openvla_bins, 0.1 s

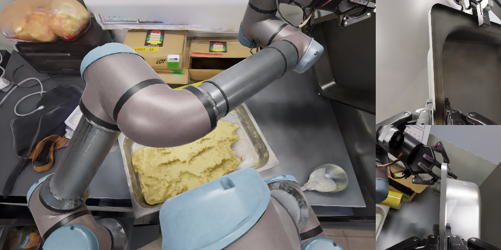R 473 -154 347, -3 -31 95, 90 -42 -11, 11. L 454 -281 447, 99 17 0, -16 90 41, 18. Camera 769, -3 -44 -90

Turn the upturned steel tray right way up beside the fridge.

125 128 125 126 127 133 0 127 128 124 129 126 131 1
